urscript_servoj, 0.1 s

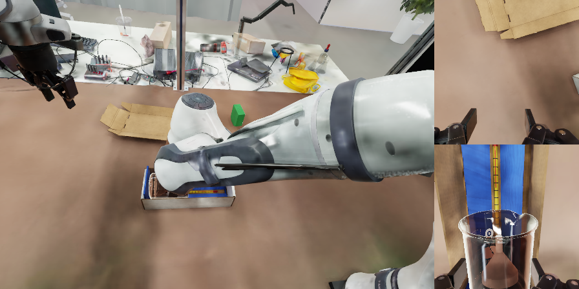R joints 78 33 -23 -109 32 146 123, 355 38 89, 0 19 -98, -100 0 0, 80. L joints -23 1 2 -119 1 120 3, 515 341 281, 0 0 -100, -41 -91 0, 64. Camera 3 2 717, 63 -16 -76, -9 -99 13
servoj([1.3602, 0.5693, -0.3997, -1.9080, 0.5543, 2.5446, 2.1459]) # right
rq_move(21) # right
servoj([-0.3929, 0.0098, 0.0289, -2.0837, 0.0139, 2.0978, 0.0608]) # left
rq_move(69) # left

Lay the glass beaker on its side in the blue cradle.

servoj([1.3358, 0.6248, -0.3808, -1.8594, 0.5743, 2.5524, 2.1379]) # right
rq_move(136) # right
rq_move(67) # left
